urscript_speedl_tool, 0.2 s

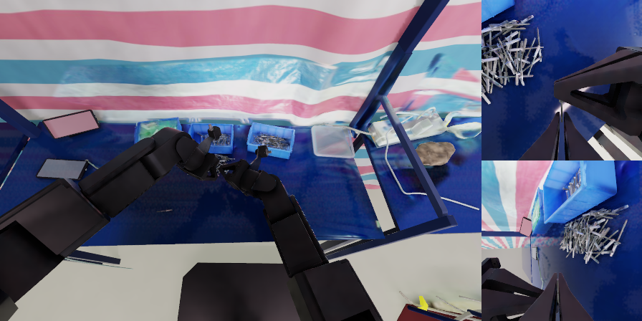R -56 548 288, -76 37 53, 41 91 -6, 2. L -82 545 262, 41 91 -6, 76 -37 -53, 4. Base. Camera 623, -1 87 50, 100 1 0

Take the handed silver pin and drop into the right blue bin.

speedl(in_tool([-0.003, 0.002, 0.001, 0.00, 0.00, 0.00]), a=5) # right
rq_move(255) # right
speedl(in_tool([0.010, 0.000, -0.006, 0.00, 0.02, 0.01]), a=5) # left
rq_move(209) # left
set_base([0.000, 0.000, 0.00])
